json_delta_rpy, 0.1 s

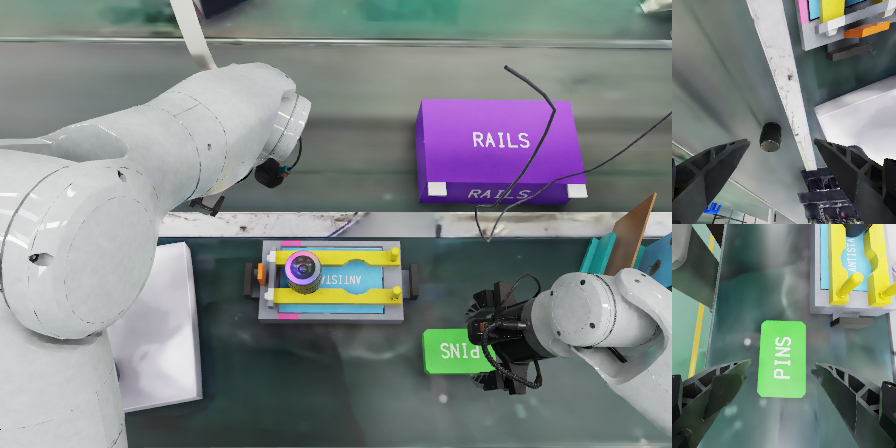R 222 -215 78, -1 34 -94, 100 2 0, 78. L 462 192 147, 12 41 -90, -96 27 0, 78. Camera 96 -2 859, 38 0 -92, 1 -100 1

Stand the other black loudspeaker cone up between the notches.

{"right": {"grip": 1.00}, "left": {"position": {"x": 13.9, "y": 17.9, "z": -12.4}, "rotation": {"roll": 0.9, "pitch": -0.3, "yaw": -0.3}, "grip": 1.00}}
